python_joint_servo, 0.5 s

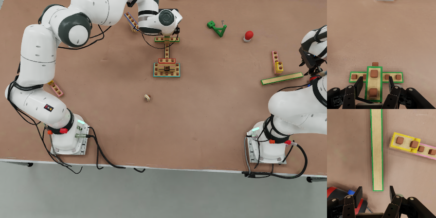R joints -22 4 -10 -150 1 154 -137, 368 -762 79, 0 0 -100, 97 25 0, 59. L joints -26 44 -24 -92 63 140 -91, 582 20 89, 49 0 -87, 4 -100 2, 56. Camera -307 -3 1138, 36 2 -93, 5 -100 -1
right.servo_j([-0.385, 0.077, -0.180, -2.612, 0.016, 2.690, -2.399])
right.gripper.move(0.059)
left.servo_j([-0.459, 0.772, -0.411, -1.598, 1.108, 2.446, -1.583])
left.gripper.move(0.056)

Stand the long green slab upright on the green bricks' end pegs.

right.servo_j([-0.385, 0.078, -0.180, -2.611, 0.016, 2.691, -2.399])
left.servo_j([-0.459, 0.767, -0.411, -1.606, 1.103, 2.443, -1.579])
left.gripper.move(0.055)
